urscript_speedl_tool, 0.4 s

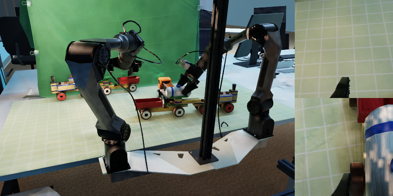R 163 369 1074, -62 78 -12, -19 0 98, 81. L -115 262 986, -30 67 68, 95 13 29, 72. Camera 499, 0 36 93, 100 0 0

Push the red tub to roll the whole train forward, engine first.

speedl(in_tool([0.003, 0.000, -0.039, 0.00, 0.00, 0.00]), a=5) # right
rq_move(47) # right
speedl(in_tool([0.000, 0.000, 0.000, 0.00, 0.00, 0.00]), a=5) # left
rq_move(68) # left
